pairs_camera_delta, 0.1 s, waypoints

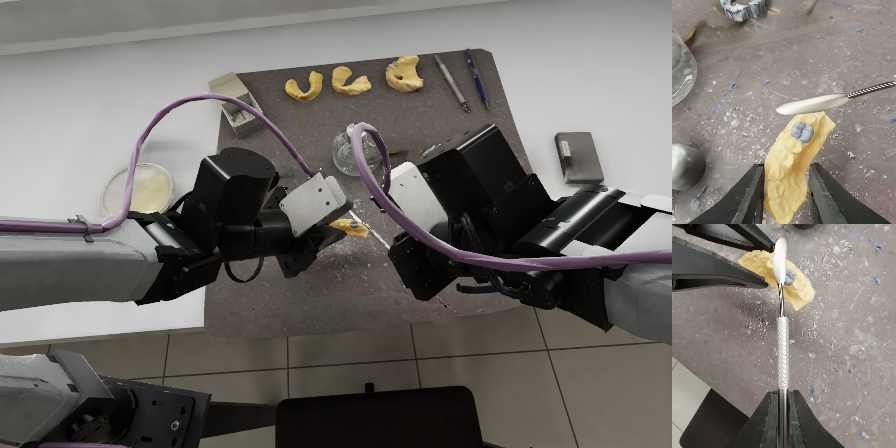R 78 37 487, -39 12 91, 78 -48 40, 5. L -4 6 555, 73 -5 68, 44 80 -40, 23. Camera 566, -7 -42 -90

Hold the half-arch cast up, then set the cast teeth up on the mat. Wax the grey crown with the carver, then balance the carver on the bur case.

R: position x=+2 y=+7 z=+6 rotation rx=-1.2 ry=+0.7 rz=+0.4 grip=-5 | L: position x=+1 y=+1 z=+0 rotation rx=+0.1 ry=+0.1 rz=-0.3 grip=-22
